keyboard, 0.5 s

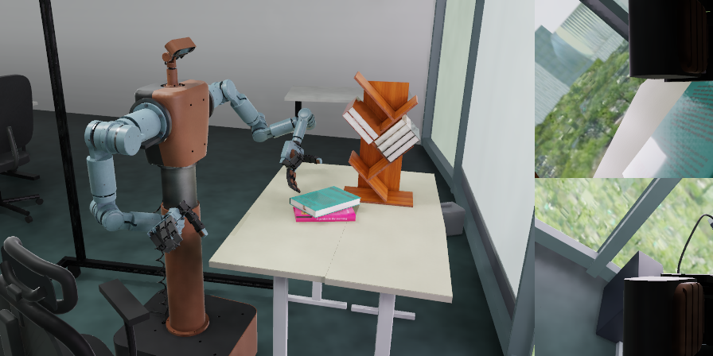R -236 730 1423, 74 62 -25, 33 -1 94, 145, tips -79 -43 124, -126 -204 92, -101 -217 86, -14 -82 62, 5 -92 53. L 189 724 2109, 76 -11 -64, -52 47 -71, 147, tips -81 47 121, -118 210 87, -93 223 82, -12 83 61, 8 92 53. Camera 856, 0 34 94, 100 0 0

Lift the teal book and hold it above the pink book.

L> d20 r3 s36 i10 e22 l24
